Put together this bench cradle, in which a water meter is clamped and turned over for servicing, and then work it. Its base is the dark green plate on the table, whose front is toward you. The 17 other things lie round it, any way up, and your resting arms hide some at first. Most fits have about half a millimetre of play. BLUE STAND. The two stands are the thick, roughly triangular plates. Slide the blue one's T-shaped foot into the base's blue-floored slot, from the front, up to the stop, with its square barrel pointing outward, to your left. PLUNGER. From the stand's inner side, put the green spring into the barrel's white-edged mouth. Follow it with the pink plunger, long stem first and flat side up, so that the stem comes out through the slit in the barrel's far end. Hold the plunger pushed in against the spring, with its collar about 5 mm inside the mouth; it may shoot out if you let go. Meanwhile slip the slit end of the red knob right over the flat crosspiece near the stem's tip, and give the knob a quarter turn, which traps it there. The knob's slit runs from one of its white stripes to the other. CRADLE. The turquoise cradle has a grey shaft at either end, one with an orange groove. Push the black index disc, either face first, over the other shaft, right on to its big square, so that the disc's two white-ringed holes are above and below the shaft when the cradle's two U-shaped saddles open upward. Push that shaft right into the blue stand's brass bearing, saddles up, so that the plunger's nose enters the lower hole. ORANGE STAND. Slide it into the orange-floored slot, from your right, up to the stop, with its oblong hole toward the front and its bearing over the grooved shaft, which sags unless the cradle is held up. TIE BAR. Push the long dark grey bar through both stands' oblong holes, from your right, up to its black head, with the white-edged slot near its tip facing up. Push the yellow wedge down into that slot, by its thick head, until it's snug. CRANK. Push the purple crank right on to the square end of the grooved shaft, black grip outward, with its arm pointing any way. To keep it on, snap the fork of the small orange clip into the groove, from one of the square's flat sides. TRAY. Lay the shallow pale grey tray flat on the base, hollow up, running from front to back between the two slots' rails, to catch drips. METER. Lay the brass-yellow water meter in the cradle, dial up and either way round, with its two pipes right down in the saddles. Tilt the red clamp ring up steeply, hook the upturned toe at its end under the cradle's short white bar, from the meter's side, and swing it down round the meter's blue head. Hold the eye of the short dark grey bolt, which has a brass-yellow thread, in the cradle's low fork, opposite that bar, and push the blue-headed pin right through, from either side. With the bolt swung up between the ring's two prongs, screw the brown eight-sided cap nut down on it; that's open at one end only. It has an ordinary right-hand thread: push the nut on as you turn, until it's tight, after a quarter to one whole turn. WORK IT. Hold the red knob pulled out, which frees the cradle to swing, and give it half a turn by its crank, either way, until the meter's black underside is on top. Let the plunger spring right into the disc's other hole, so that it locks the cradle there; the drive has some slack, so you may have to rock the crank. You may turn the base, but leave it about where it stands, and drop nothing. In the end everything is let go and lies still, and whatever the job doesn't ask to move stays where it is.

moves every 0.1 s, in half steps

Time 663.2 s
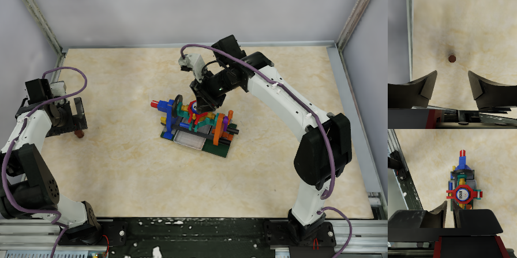C561 R495689373430571509532519593014 L390718375488587548598501522085

L496492495
L499496496
L501496497
L500496500
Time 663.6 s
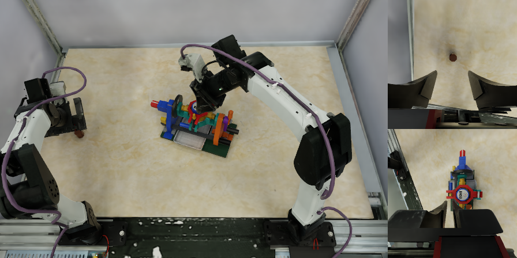C561 R495689373430571510532519593014 L389718374488588547598502521085

L501496502
L501496502
L501496502
L501496502
hold
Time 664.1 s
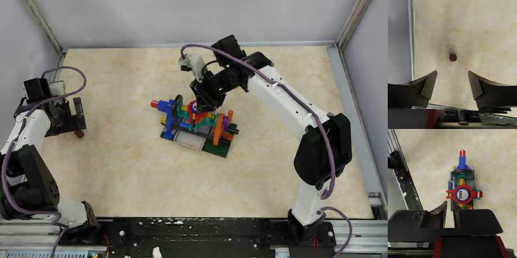C561 R495689373430571510532519593014 L389717375488587547598502521085

hold
hold
hold
L496524519504498500468
L493542533509498501468
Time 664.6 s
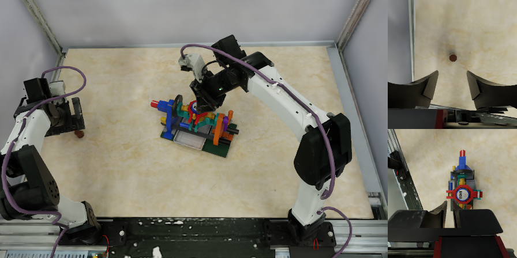C561 R495689373430571510532519593014 L389717376487586549598502521066

L492554542510498503476
L494572530504498499494
L500574517
L500564511497498497500
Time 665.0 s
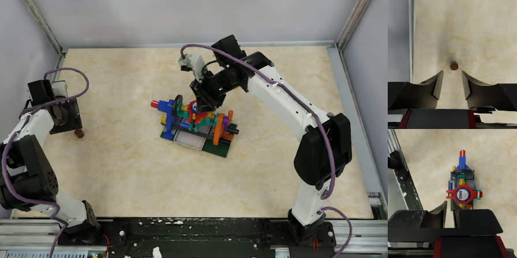C561 R495689373430571510532519593014 L387724380486585551598503521050

L503556507
L503544503
L506544498494498496500
L508544493492498497500
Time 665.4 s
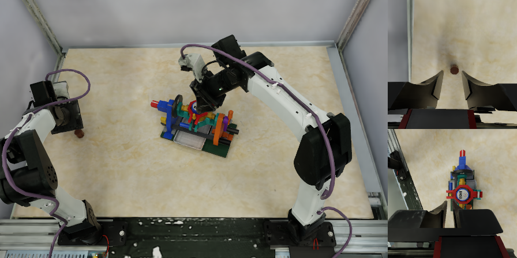C561 R495689373430571510532519593014 L387726382486584552598503522050

L508548493492498495500
L509550490490498495500
L509550490490498495500
L509546490492498495500
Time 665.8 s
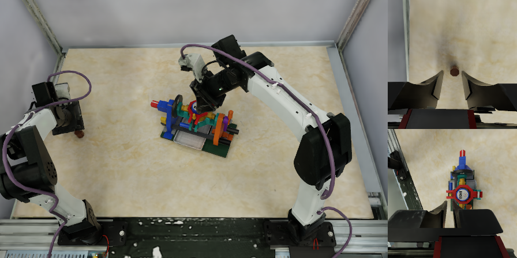C561 R495689373430571510532519593014 L386729382487586550598503522050

L509540490492498497500
L509532490494498496500
L511530489494498496500
L511530489494498496500
